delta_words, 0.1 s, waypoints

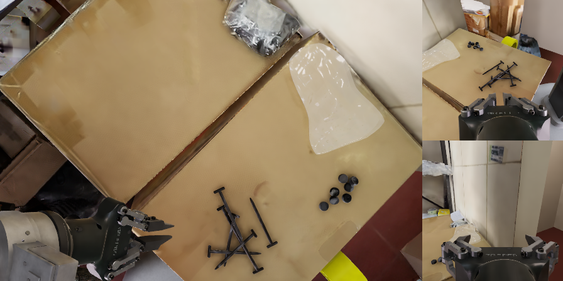R 482 524 -184, -25 25 93, 97 0 26, 102. L 13 572 -155, 69 71 -14, -21 1 -98, 14. Camera 729, 12 99 -6, 99 -12 0

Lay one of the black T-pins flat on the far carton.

L right 48 down 13 away 8 tipaway 3 cw 22 tipleft 8 close 1
